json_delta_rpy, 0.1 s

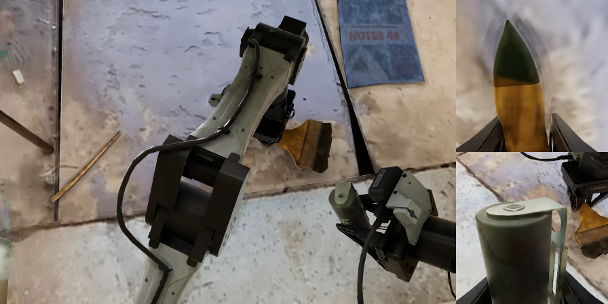R 215 -153 180, 52 63 -58, 77 -64 -1, 44. L 423 -81 30, -6 -8 -100, 88 -47 -1, 33. Camera 99 34 707, 40 -4 -92, -11 -99 0

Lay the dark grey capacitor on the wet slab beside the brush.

{"right": {"grip": 0.00}, "left": {"position": {"x": 0.1, "y": 0.5, "z": -2.1}, "rotation": {"roll": 0.2, "pitch": 0.2, "yaw": 0.1}, "grip": 0.00}}
